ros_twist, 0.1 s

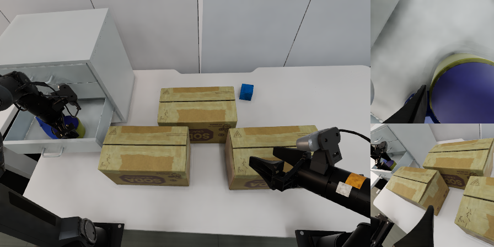R 170 -132 275, 59 65 -49, 47 -76 -45, 82. L 332 454 157, 10 -1 -100, -71 -70 -6, 96. Camera -11 9 705, 53 8 -84, 3 -100 -8

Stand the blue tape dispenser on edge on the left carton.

right_twist: {linear: {x: 0.020, y: 0.266, z: -0.042}, angular: {x: 0.30, y: 0.09, z: 0.10}}
right_gripper: {position: 0.082}
left_twist: {linear: {x: -0.002, y: -0.001, z: -0.005}, angular: {x: 0.00, y: 0.00, z: 0.00}}
left_gripper: {position: 0.096}
